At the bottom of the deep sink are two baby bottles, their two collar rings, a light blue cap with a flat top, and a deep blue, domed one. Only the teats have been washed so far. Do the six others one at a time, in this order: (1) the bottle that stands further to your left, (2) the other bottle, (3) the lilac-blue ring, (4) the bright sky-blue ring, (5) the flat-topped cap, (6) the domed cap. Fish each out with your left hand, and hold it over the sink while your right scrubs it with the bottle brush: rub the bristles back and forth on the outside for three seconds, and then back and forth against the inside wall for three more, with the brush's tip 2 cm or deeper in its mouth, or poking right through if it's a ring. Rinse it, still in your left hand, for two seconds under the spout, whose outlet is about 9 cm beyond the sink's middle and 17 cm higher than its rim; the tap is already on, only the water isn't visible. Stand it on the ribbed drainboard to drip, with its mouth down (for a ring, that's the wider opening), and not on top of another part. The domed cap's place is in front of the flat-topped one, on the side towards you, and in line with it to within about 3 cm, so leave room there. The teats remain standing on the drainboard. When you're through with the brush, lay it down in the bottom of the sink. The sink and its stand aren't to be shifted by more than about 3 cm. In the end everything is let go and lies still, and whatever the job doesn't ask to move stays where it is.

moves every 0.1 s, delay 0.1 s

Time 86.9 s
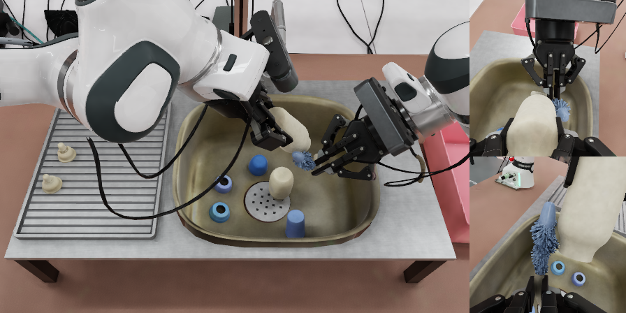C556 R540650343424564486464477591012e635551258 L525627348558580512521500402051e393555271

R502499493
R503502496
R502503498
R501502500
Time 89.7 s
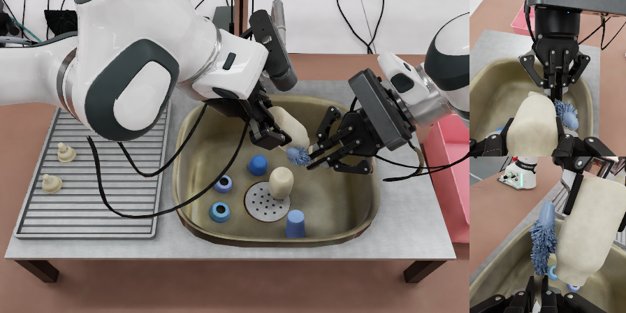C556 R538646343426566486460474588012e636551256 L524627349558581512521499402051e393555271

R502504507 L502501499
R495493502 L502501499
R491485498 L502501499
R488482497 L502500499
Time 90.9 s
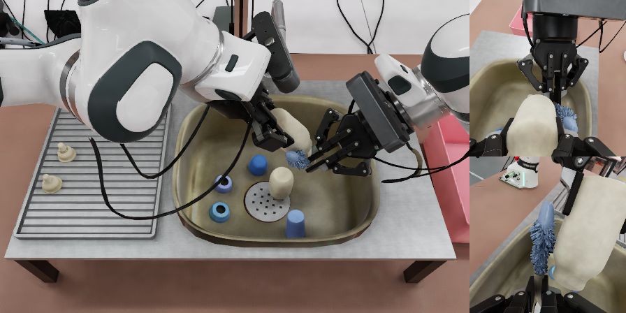C556 R538647343427566485459474588012e635551257 L525628348558580511521499402051e393555271

R503501509 L498499501
R496491504 L498499500
R492484500501501503490 L498499500
R489481499501501503490 L498499500
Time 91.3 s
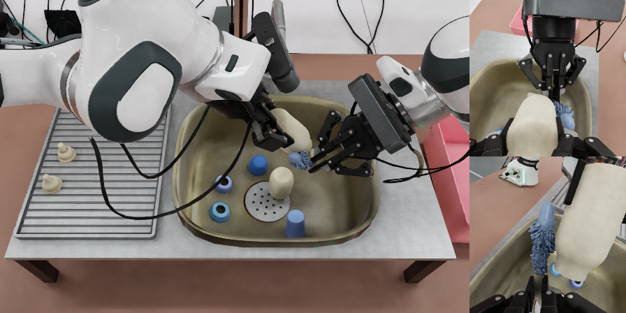C556 R538648343427567485459474587012e635551257 L525628348558580511521499402051e393555271

R489479499 L498499500
R494486501 L498499500
R500494503 L498499500
R507504508 L498499500
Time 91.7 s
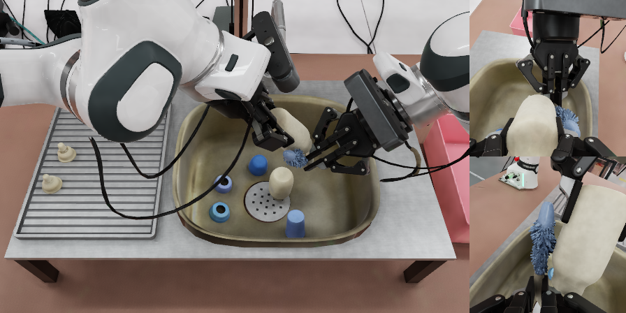C556 R536645343426566485459474587012e635551256 L525628348558580512521499402051e393555271

R511511512 L498499500
R513514513 L498499500
R514516515 L498499500
R508510512 L498499500
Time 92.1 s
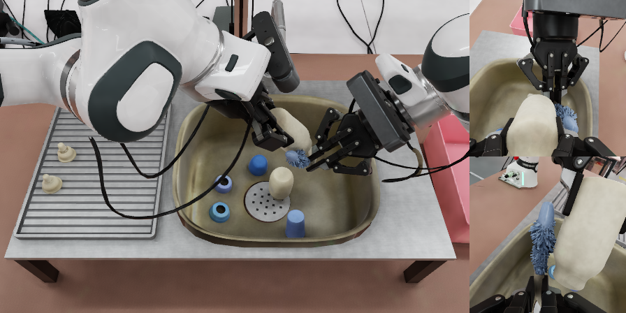C556 R537647343427566486459474588012e635551257 L525628348558580512520499402051e393555271

R502502508
R495492503
R490484499
R488481498
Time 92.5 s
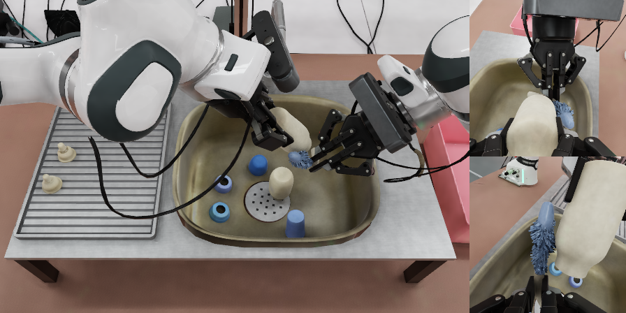C556 R538648344427567486459474588012e635551257 L525627348558581512520500402051e393555271

R488480497
R494487499
R500494502
R507504507
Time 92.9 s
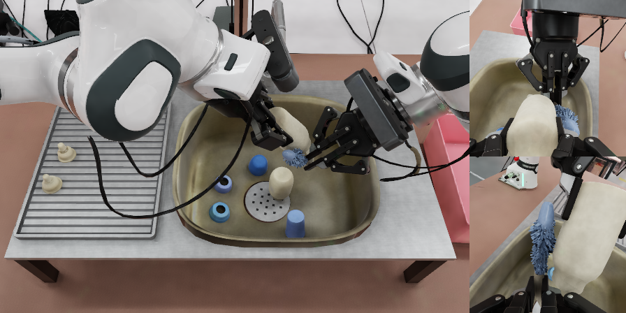C556 R536645343426566485459473587012e635551256 L525627348558581512520500402051e393555271

R511511511
R513515512
R513517514
R507510511
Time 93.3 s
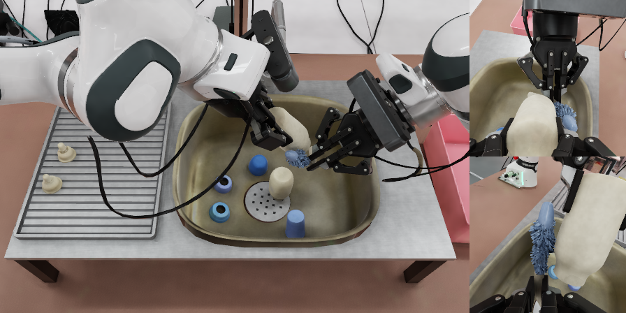C556 R538647343427566486459474588012e635551257 L525627348558581512520500402051e393555271

R501502507
R494492502500500503490
R490484498500500503490
R488481497500500503490
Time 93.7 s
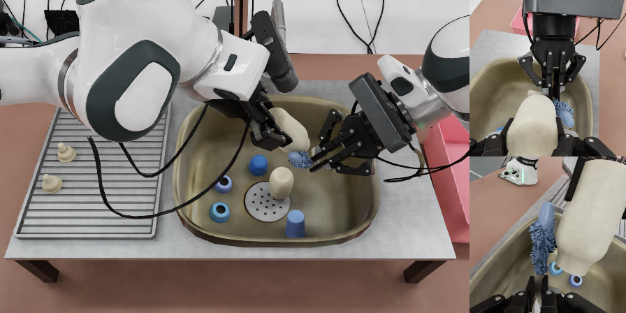C556 R538648344427567486459474588012e635551257 L525628348558581512521500402051e393555271

R487479496500501503490
R494486495
R500493494
R511506495499502502490
